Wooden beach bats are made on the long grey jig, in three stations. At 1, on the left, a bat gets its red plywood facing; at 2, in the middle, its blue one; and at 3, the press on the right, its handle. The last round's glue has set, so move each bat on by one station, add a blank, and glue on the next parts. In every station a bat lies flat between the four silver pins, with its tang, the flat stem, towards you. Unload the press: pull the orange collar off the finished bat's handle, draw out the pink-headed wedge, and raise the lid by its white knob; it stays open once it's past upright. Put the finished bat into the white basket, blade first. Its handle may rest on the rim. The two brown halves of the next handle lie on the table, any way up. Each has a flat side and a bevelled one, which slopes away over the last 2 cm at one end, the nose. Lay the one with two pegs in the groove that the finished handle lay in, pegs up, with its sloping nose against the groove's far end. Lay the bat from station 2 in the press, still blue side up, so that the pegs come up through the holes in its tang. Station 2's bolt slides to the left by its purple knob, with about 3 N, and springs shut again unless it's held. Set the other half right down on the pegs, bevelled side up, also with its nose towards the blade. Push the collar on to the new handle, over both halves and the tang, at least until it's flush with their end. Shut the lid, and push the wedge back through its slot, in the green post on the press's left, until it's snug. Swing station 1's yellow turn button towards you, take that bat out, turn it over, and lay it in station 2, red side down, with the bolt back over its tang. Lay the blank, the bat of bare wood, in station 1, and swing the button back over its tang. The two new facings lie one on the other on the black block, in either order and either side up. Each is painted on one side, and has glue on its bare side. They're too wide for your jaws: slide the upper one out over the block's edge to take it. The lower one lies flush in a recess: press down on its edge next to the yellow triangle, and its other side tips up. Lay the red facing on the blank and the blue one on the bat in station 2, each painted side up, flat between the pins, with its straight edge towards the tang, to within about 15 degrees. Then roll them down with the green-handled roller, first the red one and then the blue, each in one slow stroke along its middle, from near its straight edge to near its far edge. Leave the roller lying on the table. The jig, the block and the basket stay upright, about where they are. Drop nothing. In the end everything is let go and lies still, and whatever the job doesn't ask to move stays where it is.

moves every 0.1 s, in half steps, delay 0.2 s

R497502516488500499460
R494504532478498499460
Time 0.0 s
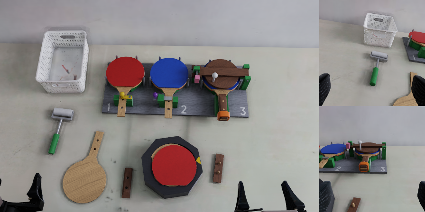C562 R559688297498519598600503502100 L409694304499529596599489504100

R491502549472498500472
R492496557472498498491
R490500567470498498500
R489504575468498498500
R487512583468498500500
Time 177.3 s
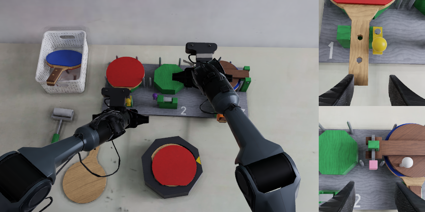C562 R528698379504586551600498495045 L471722360506585553600497494043

L467516518501496508500
L467516518501496508500
L467516518501496508500
L471514514501498508500
L477510510498498506500
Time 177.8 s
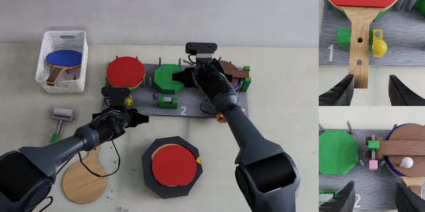C562 R528698379504586551600498495045 L471723361506584554600497493043

L484508503
L494500500
L502494498
L502494498
L502494498
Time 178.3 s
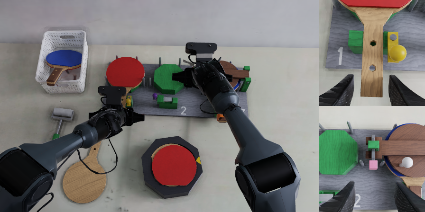C562 R528698379504586551600498495045 L467725363503584554600500495043

L504494498
L504494500
L504494500
L502494500
L502494502
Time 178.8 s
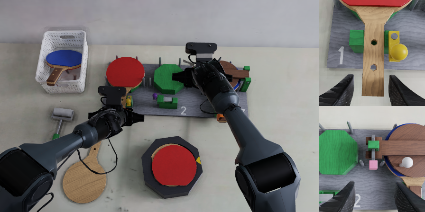C562 R528698379504586551600498495045 L467725363502585553600501494043

L500496502
hold
hold
L502500500500500500460
L502500500500500500460
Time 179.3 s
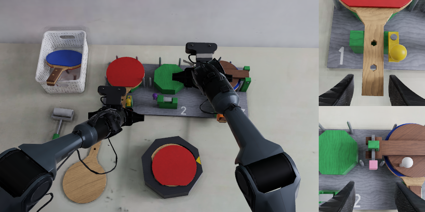C562 R528698379504586551600498495045 L467725363502584554600501495043

L500500500500500500470
L500500500500500500477
L500500500500500500477
L500500500500500500477
L500490500502500498490
L500478500504500498490
L500460504508500495490
L499446508512500493490
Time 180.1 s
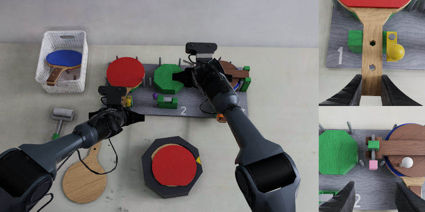C562 R528698379504586551600498495045 L467724363503584554600500494024

L501430516516500493490
L502418524519500491490
L499438520516500493490
L497462516510500495490
L499480512
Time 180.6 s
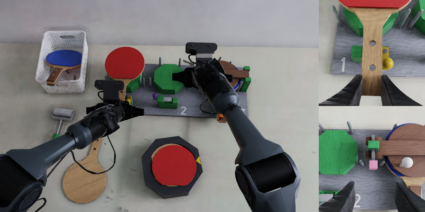C562 R528698379504586551600498495045 L468713364506580560600497494024

L499490510
L501490508
L501490508
L500490506
L502492506
L502494504
L502496502
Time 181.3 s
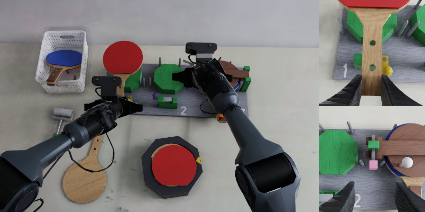C562 R528698379504586551600498495045 L467711366507579562600495495024

hold
hold
hold
hold
hold
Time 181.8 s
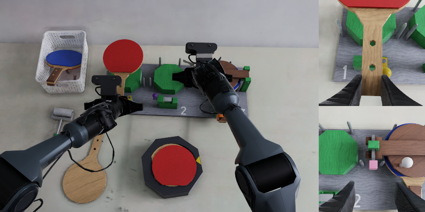C562 R528698379504586551600498495045 L468710366507578562600495495024

hold
R489484493499504516500 L504478498499496492490
R477466483496506530500 L510454493499494482490
R464452478493506543500 L519436491496490468490
R460448475491506549500 L525428486493488460490
R460442477491504551500 L529428484489488457490
R458440477491502551500 L531430484487488455490
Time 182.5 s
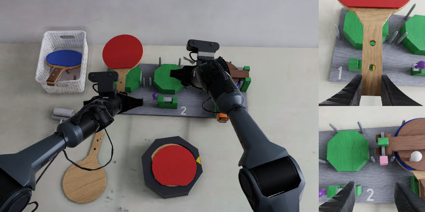C562 R524693376493587549599513491045 L470702366514577563599484498024

R458438477491502551500 L529430484485490453490
R458438477491502549500 L529430484485490453490
R460436479491502549500 L529430482485492453490
R460436479491502549500 L529430482485494453490
R461436481491500551500 L529430484485494453490
